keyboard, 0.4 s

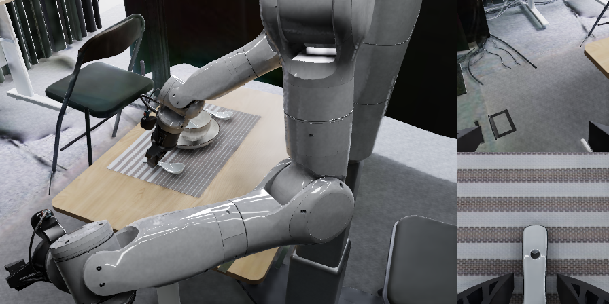R -203 825 1074, -37 91 17, 42 0 91, 30. L -312 615 545, -56 57 59, 74 3 67, 80. Camera 843, 0 59 81, 100 0 0

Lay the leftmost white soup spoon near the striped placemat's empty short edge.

R> a1 r12
